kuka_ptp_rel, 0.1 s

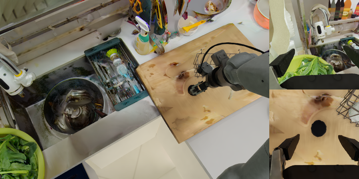R joints -78 -66 -8 117 136 -13 -19, 355 -452 102, 26 1 -97, 0 -100 -1, 87. L joints 123 -36 -107 -140 -88 34 3, 416 322 319, 92 -27 -29, -28 -96 2, 100. Camera 143 -12 971, 36 -21 -91, -51 -86 0

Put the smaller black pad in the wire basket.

R: PTP_REL {A1 -1.68, A2 1.02, A3 0.77, A4 -0.52, A5 0.36, A6 1.10, A7 1.18}
R: GRIP(87.8)
